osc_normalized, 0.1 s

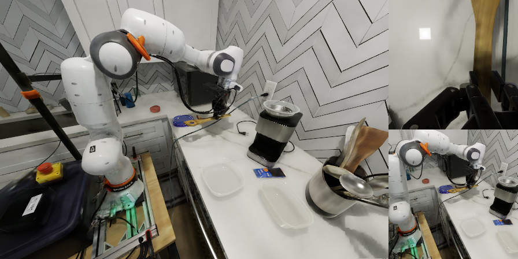R 547 22 152, -24 0 -97, 2 100 0, 23. Camera 149 -485 508, 37 73 -58, 89 -46 -2

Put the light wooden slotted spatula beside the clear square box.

[-0.029, -0.132, -0.081, -0.001, 0.004, -0.020, 1.00]
